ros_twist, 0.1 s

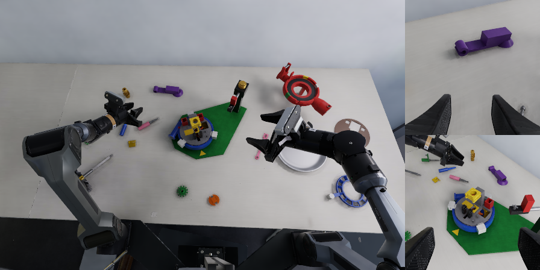R 283 -115 278, 42 76 -50, 87 -49 -1, 79. L 460 312 69, 74 -42 -52, -47 -88 3, 37. Camera -17 24 871, 42 2 -91, 5 -100 0

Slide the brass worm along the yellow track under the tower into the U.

right_twist: {linear: {x: 0.000, y: 0.000, z: 0.000}, angular: {x: 0.00, y: 0.00, z: 0.00}}
right_gripper: {position: 0.079}
left_twist: {linear: {x: 0.145, y: 0.175, z: -0.025}, angular: {x: 0.06, y: -0.13, z: 0.43}}
left_gripper: {position: 0.038}
